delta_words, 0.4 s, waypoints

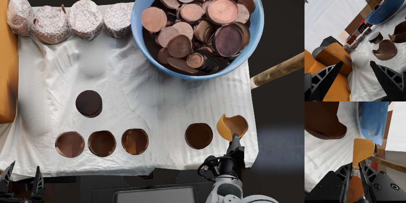R 263 985 137, 29 47 83, 17 -88 44, 18. L -379 946 45, 3 21 98, 71 69 -16, 79. Camera 1067, 0 97 25, 100 0 0

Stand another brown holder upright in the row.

R right 7 up 2 near 5 cw 1 tipright 1 close 18 L open 1
